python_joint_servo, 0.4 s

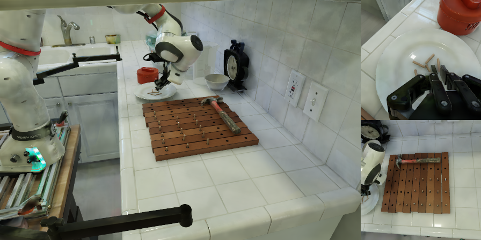R joints 3 25 12 -114 39 117 46, 483 276 36, -38 56 -73, 83 56 0, 15. Camera 344 -796 500, 19 83 -52, 97 -23 0
arm.servo_j([0.051, 0.432, 0.216, -1.991, 0.676, 2.034, 0.795])
arm.gripper.move(0.015)

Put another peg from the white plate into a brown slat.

arm.servo_j([0.048, 0.464, 0.227, -1.964, 0.701, 2.023, 0.795])
arm.gripper.move(0.014)
